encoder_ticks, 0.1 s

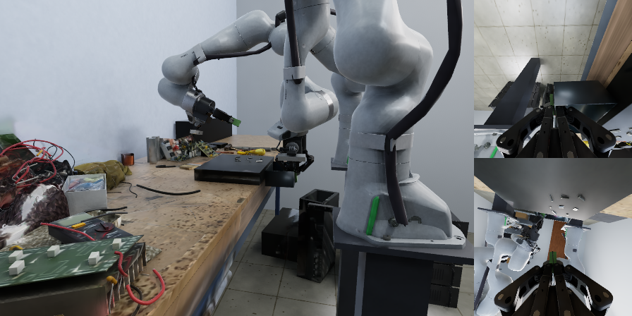R joints 31 51 -27 -74 28 53 -8, 429 -153 184, -91 4 -41, 5 -98 -20, 1. L joints -30 23 -34 -154 -26 190 -126, 199 -73 7, 0 -28 -96, 100 4 -1, 3. Camera 98 987 275, 27 -94 -19, -96 -28 0
2402,2627,1743,1207,2364,2649,1955,1,1711,2311,1662,290,1756,4209,618,3

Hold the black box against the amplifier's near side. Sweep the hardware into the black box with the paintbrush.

2404,2638,1738,1229,2372,2647,1988,0,1729,2350,1657,314,1774,4227,631,0
